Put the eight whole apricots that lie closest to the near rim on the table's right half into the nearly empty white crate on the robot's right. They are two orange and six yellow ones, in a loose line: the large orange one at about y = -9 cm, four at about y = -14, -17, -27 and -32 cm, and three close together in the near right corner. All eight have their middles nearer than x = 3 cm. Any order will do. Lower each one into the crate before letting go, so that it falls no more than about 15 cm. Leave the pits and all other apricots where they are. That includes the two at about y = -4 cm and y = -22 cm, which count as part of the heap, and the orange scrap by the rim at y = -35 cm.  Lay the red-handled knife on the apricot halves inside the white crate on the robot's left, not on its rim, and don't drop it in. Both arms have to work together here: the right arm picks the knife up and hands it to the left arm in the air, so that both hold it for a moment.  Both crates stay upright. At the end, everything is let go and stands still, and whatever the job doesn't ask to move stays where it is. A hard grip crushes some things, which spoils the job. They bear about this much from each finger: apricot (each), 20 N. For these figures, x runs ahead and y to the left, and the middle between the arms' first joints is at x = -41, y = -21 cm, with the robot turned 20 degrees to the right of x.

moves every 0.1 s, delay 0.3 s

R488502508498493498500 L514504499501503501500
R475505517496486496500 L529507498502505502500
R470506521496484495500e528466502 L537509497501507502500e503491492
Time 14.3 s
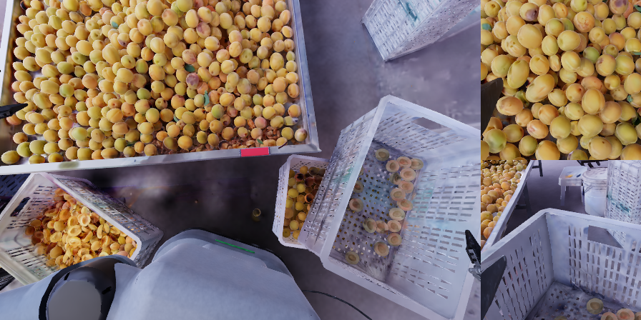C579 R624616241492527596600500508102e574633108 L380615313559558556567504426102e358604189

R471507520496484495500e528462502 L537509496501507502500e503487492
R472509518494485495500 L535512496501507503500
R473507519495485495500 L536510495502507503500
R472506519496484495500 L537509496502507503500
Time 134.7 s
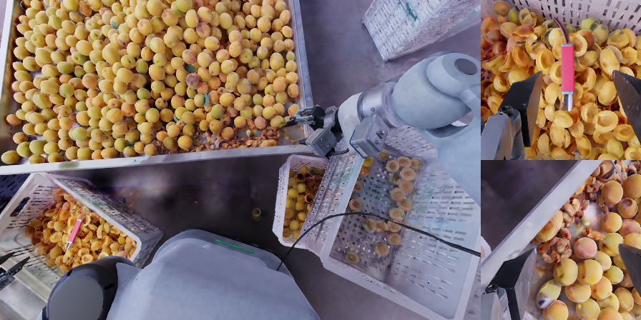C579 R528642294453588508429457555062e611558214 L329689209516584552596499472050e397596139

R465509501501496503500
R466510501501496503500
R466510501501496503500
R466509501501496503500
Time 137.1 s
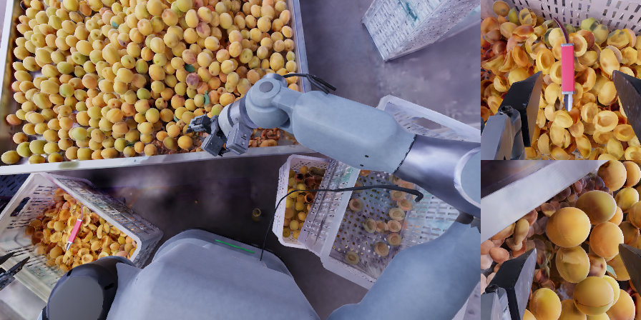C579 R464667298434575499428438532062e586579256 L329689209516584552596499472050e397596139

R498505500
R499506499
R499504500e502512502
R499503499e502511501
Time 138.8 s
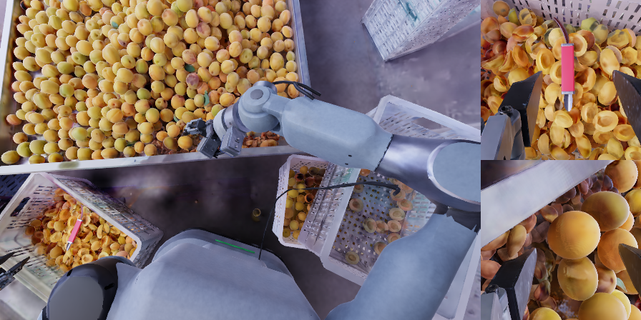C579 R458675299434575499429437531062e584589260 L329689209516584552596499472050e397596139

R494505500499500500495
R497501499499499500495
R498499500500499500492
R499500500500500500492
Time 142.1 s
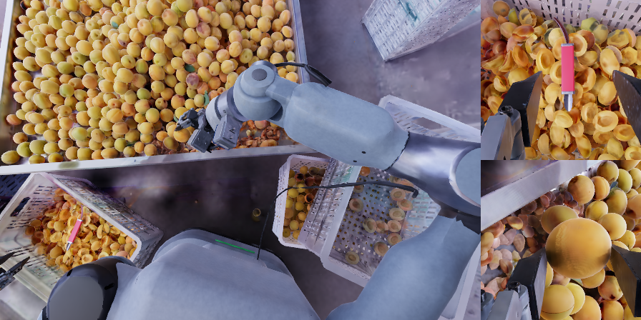C579 R460656298434575498428438532045e588584256 L329689209516584552596499472050e397596139

R533493496499503497500
R534494497500503497500
R533494497500503497500
R533494496499503497500
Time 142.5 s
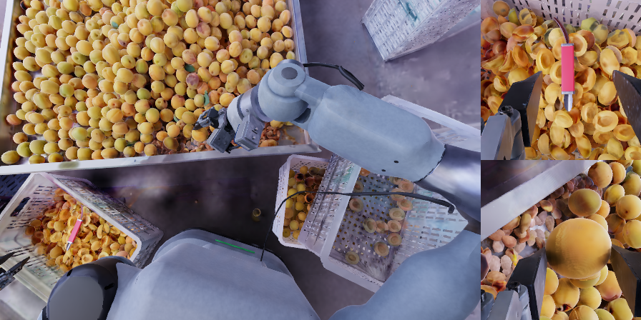C579 R475653298438578501428442537045e597581249 L329689209516584552596499472050e397596139

R533493496499503498500
R533493497499503498500
R533493497499503497500
R533493498499503497500
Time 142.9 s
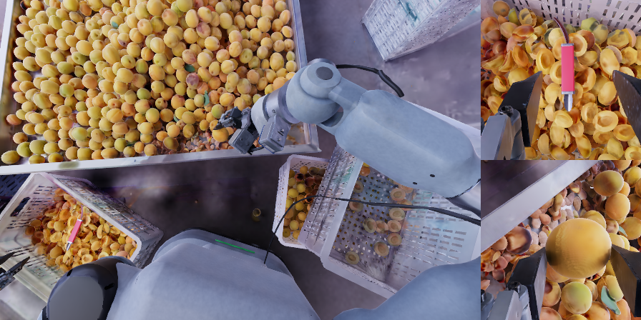C579 R490651297441581503427445541045e605579240 L329689209516584552596499472050e397596139

R533493498500503497500
R534494498500504497500
R533493497499504498500
R533493497499503498500
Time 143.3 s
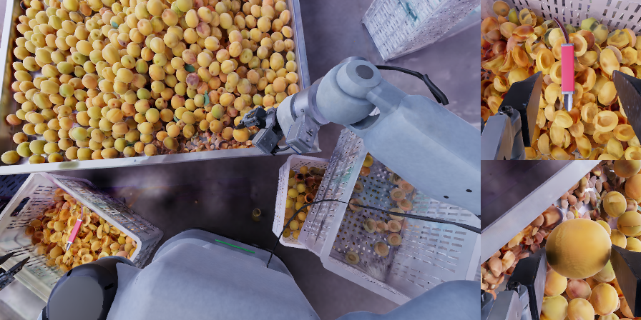C579 R504648297445583505427449545045e611578231 L329689209516584552596499472050e397596139

R533493498499503497500
R533493499499503497500
R534493500500504497500
R535493500500504497500
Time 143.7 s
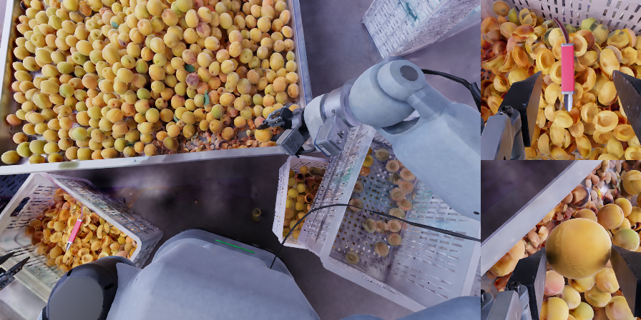C579 R518646295448585506428453550045e616577223 L329689209516584552596499472050e397596139

R533492499499503498500
R533492500499504498500
R535492500500504497500
R534492499500504497500
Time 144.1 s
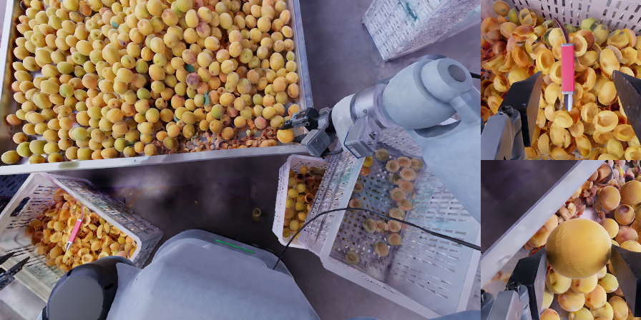C579 R533643294452587507428456554045e620577215 L329689209516584552596499472050e397596139

R534493500500504498500
R534493500499504498500
R534492500499504497500e502492485
R534492501500504497500e501489485
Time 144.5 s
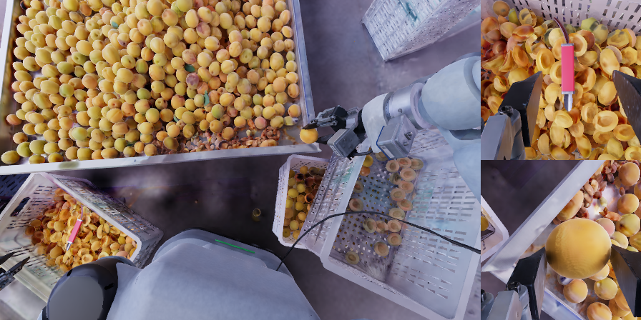C579 R547641294456589509429459558045e622577208 L329689209516584552596499472050e397596139

R535492500500504497500
R535493499499504498500
R534492500499504498500
R535493501500504497500
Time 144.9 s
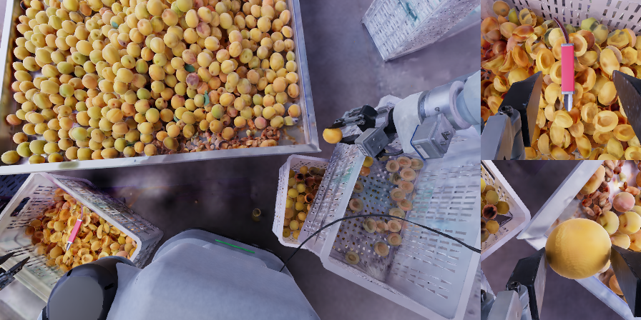C579 R562638293461591510431463562045e624575202 L329689209516584552596499472050e397596139

R535494500500504497500e499490489
R535496500499504498500e498488489
R537499500499504497500
R537502500500504497500
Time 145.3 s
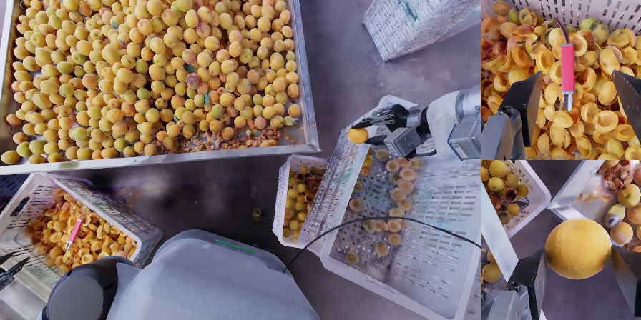C579 R576636292465593511433467566045e624575197 L329689209516584552596499472050e397596139

R535507499500504498500
R533511499499504498500e499496494
R530518499499504497500e498494495
R529520500499504496500
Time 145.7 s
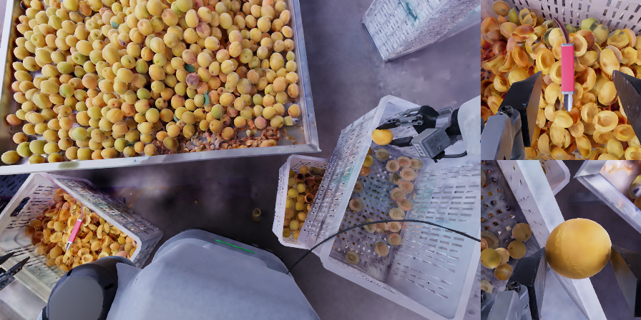C579 R591637291469594512435470570045e624574194 L329689209516584552596499472050e397596139

R524524499499504497500
R522528499499504498500
R516532498499504498500
R514533499499504498500e500501501
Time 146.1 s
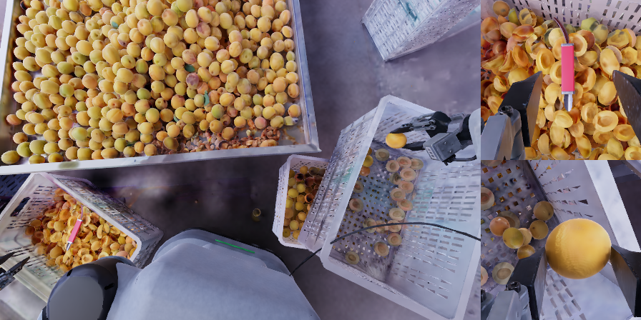C579 R603645291474596512438474574045e625574192 L329689209516584552596499472050e397596139

R509534498498503498500e500500502
R509534497498503497500
R505535499499503497500
R504535498499503498500
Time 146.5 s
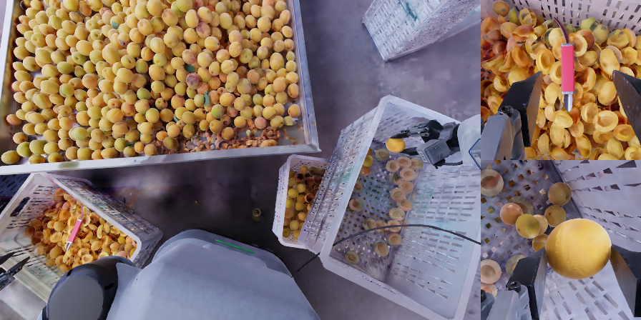C579 R610659291478597512441477578045e626577192 L329689209516584552596499472050e397596139

R500521498
R502518498499502499500
R503520500499502498500
R502522498499502499500
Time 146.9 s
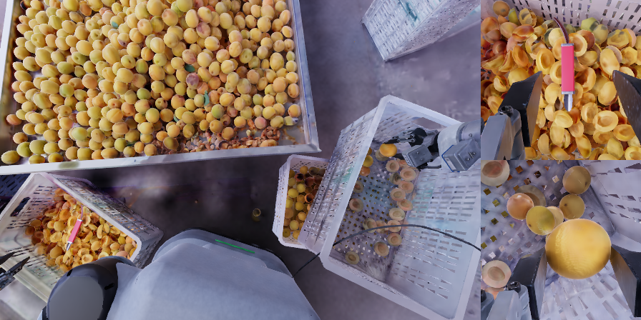C579 R613671290482598512444480580045e626579193 L329689209516584552596499472050e397596139

R500513499
R500510499499501499500
R501510500
R500511500
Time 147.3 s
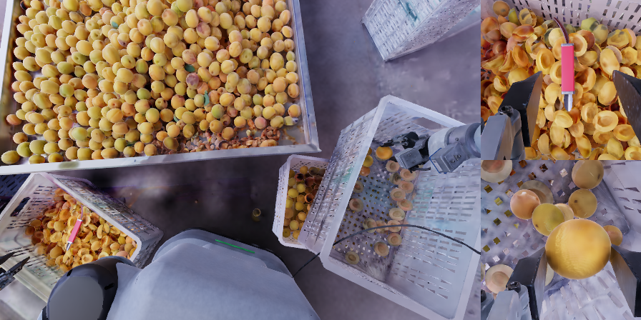C579 R614678290484598512446481582045e626581194 L329689209516584552596499472050e397596139

R501508501
R501506501500501499500
R500505501
R498504500
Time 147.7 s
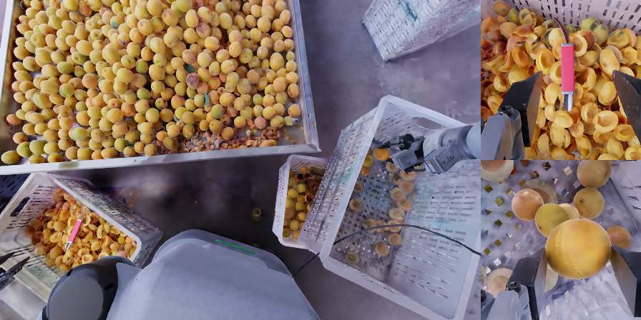C579 R615682290485598511446482583045e626581195 L329689209516584552596499472050e397596139

R498505500500500500516
R499506500500500500516
R498506499500500500511
R498503500
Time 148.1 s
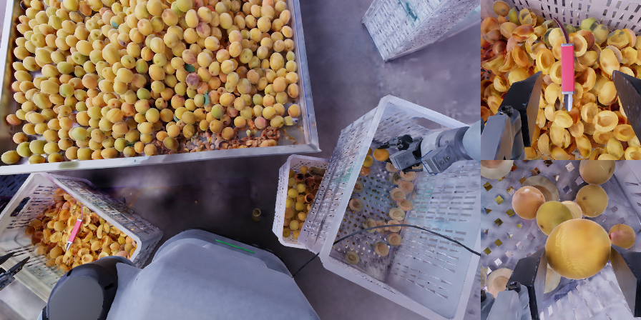C579 R615684290486598512447482583049e627582196 L329689209516584552596499472050e397596139

R498501500
hold
hold
hold
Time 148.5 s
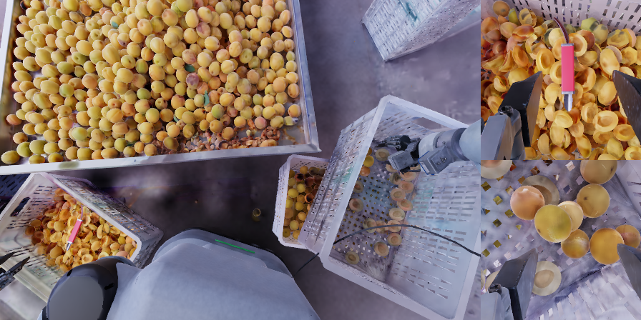C579 R615685290486598512447482583060e627582196 L329689209516584552596499472050e397596139

hold
hold
hold
R497476500
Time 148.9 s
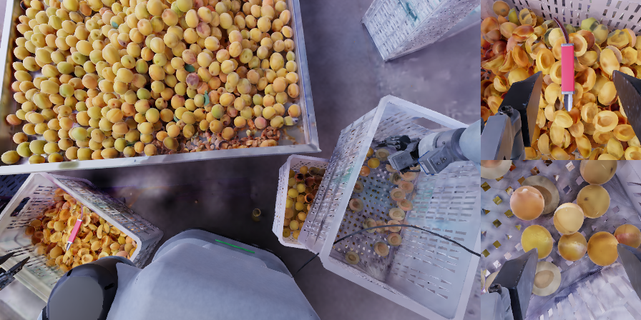C579 R615685290486598512447482583060e627582196 L329689209516584552596499472050e397596139

R495451500
R494437505
R494438503
R495439502
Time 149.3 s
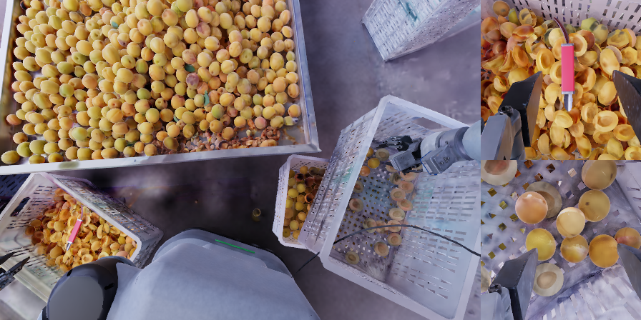C579 R614676289486598510448484584060e626580194 L329689209516584552596499472050e397596139

R495438503
R496442504
R497447504e488471501
R500470503e491478501
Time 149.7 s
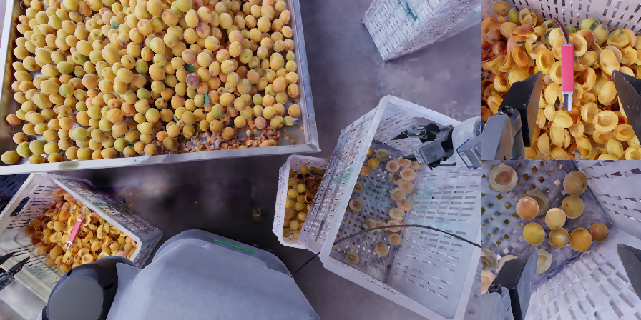C579 R611652289485598510447483583060e624573191 L329689209516584552596499472050e397596139

R505490501
R503501498
hold
hold
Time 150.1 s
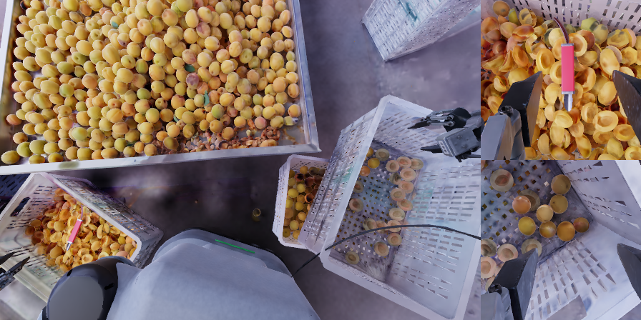C579 R610639290486598512447482583060e622566191 L329689209516584552596499472050e397596139

hold
hold
hold
hold
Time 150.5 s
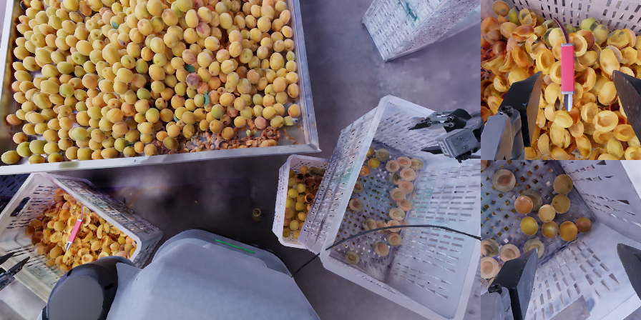C579 R610639290486598512447483583060e622566191 L329689209516584552596499472050e397596139

hold
hold
hold
hold
